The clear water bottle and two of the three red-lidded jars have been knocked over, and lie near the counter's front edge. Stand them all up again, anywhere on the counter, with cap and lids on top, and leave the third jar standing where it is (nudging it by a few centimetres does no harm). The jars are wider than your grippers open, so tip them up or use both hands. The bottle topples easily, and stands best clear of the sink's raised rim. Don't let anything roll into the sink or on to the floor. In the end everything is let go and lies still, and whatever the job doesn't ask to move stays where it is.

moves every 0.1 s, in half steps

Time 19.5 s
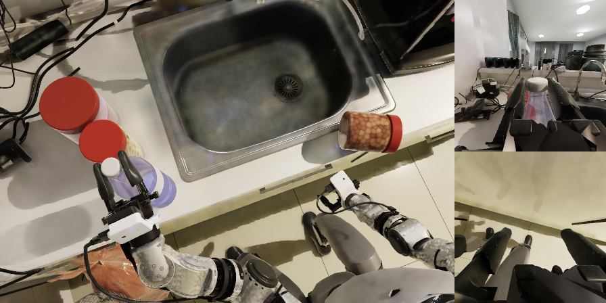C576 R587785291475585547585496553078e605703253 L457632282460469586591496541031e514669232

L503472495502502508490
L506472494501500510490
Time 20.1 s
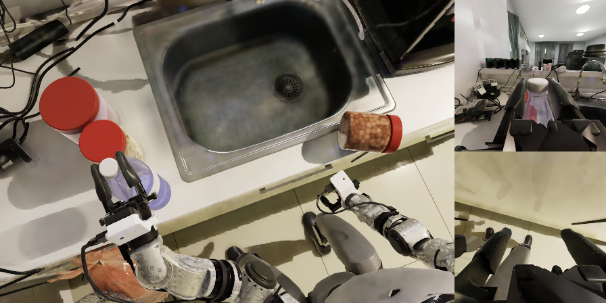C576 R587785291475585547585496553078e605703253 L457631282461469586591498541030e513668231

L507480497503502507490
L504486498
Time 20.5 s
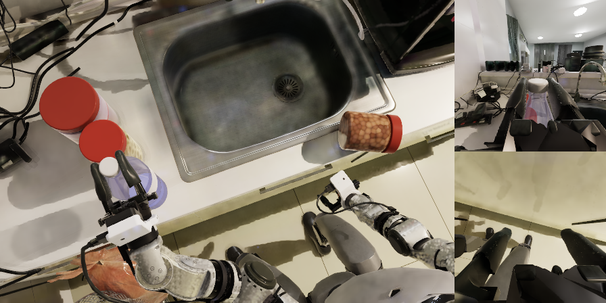C576 R587785291475585547585496553078e605703253 L458629282462467586591499540030e513668231

hold
hold
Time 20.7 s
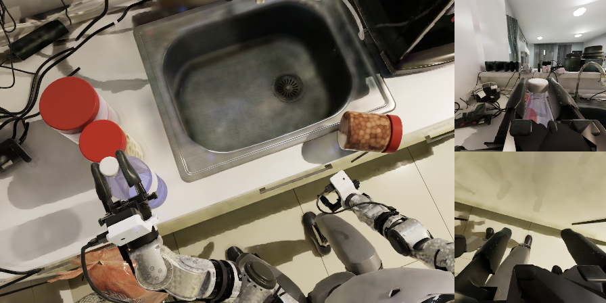C576 R587785291475585547585496553078e605703253 L458629282462467586592500540030e513668231

hold
L499506497
L500512496
L501516494
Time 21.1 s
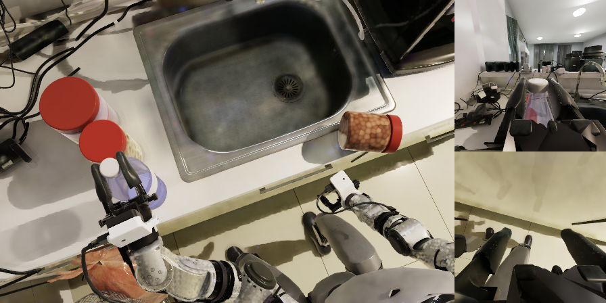C576 R587785291475585547585496553078e605703253 L458629281462466586592500540030e513668231

L500516496
L500518496
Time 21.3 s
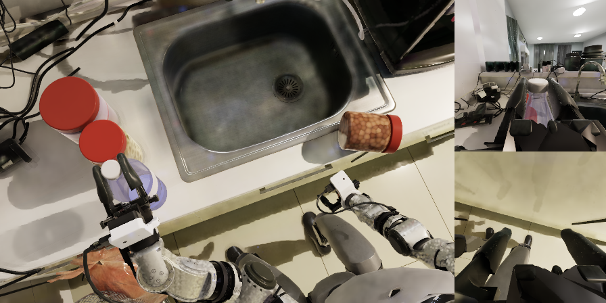C576 R587785291475585547585496553078e605703253 L458630281462466586592500540030e513669231

L500520496
L501518498
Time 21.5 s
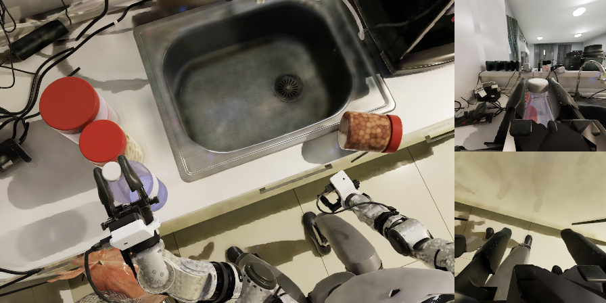C576 R587785291475585547585496553078e605703253 L458631280462466586592500540030e513670231

L500512500
L500508500
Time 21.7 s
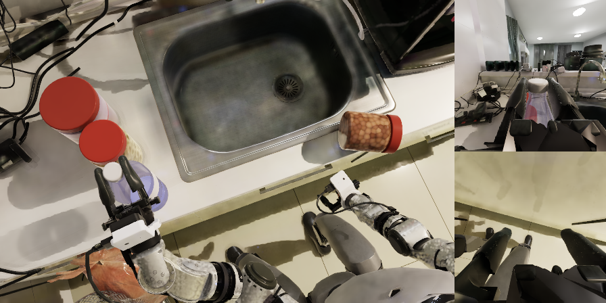C576 R587785291475585547585496553078e605703253 L458631280462466586592500540030e514670231

L499510502499500497526
L497510501499500497526
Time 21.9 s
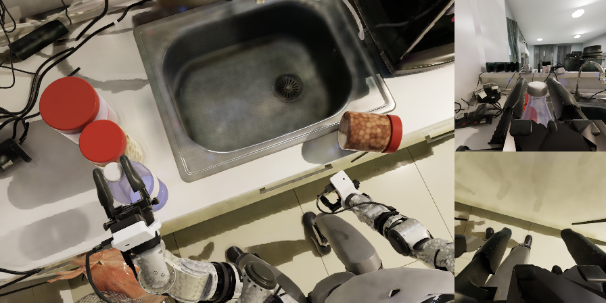C576 R587785291475585547585496553078e605703253 L459629280463464585591502540042e514670231

L496514502498500496521
L494530506493500491505
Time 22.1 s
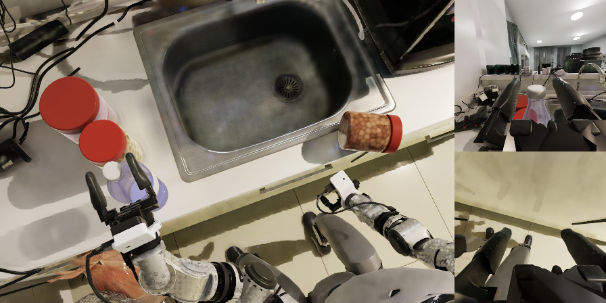C576 R587785291475585547585496553078e605703253 L459629280463463585591501540054e514670231

L494528506493500491500
L495520504496500495500
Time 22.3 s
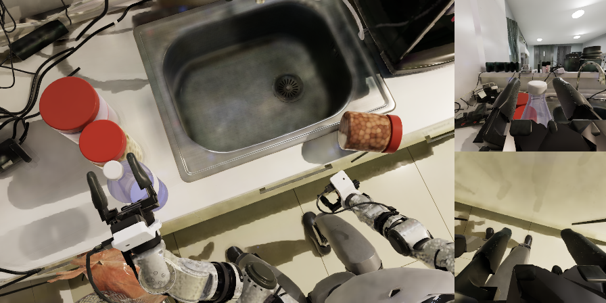C576 R587785291475585547585496553078e605703253 L459631280462465586592500540054e514671231

L496512502
L499508502
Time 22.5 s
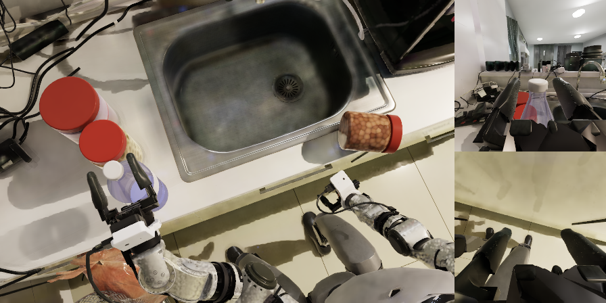C576 R587785291475585547585496553078e605703253 L458632280462466586592500540054e514671230

hold
hold
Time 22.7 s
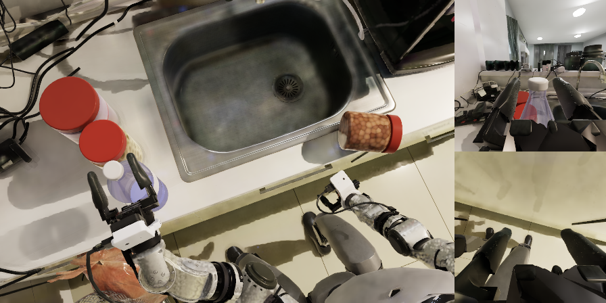C576 R587785291475585547585496553078e606703252 L458632280462466586592500540054e514671230

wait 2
R511476497502496504495 L508498479500500500505
R521452496506494506495 L516498461500500500505
